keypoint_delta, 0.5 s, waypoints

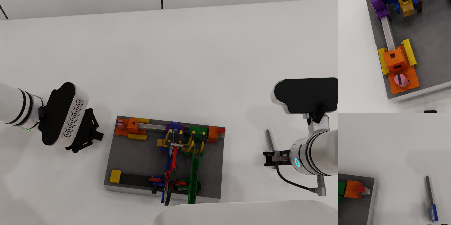R 205 665 217, -1 96 28, 100 0 5, 14. L -149 719 286, 45 88 12, -33 29 -90, 0. Camera 753, 0 91 43, 100 0 0

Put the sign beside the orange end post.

R515508489493498508502498510 L501499501500500501500500501
